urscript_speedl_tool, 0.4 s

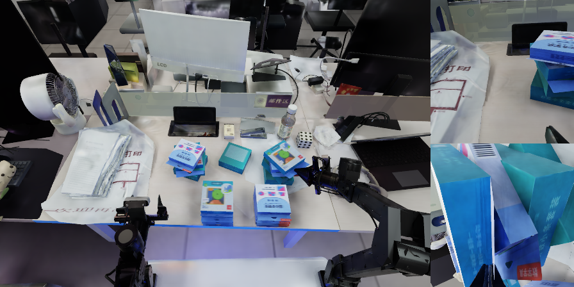R 308 741 462, -65 45 61, 25 89 -39, 2. L -255 716 340, -6 15 99, 100 7 5, 88. Camera 858, -1 77 63, 100 2 0

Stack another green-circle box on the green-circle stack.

speedl(in_tool([-0.001, -0.001, 0.000, 0.00, 0.00, 0.00]), a=5) # right
rq_move(255) # right
speedl(in_tool([0.000, 0.000, 0.000, 0.00, 0.00, 0.00]), a=5) # left
rq_move(0) # left
